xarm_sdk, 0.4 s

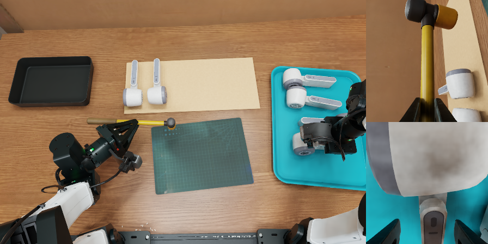R 269 -376 52, -2 -8 -100, 100 -6 -1, 48. L 307 185 143, 68 -71 -17, -21 2 -98, 13. Camera 65 39 801, 35 2 -94, -1 -100 -2
right.set_servo_cartesian([269.4, -376.4, 51.8, -179.3, 4.6, 86.3])
right.set_gripper_position(438)
left.set_servo_cartesian([307.5, 184.9, 142.6, -99.7, -7.8, -134.8])
left.set_gripper_position(116)

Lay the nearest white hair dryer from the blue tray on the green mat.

right.set_servo_cartesian([270.9, -374.0, 29.6, -176.0, 3.4, 87.1])
right.set_gripper_position(427)
left.set_servo_cartesian([307.6, 184.9, 142.8, -99.7, -7.8, -134.8])
left.set_gripper_position(0)
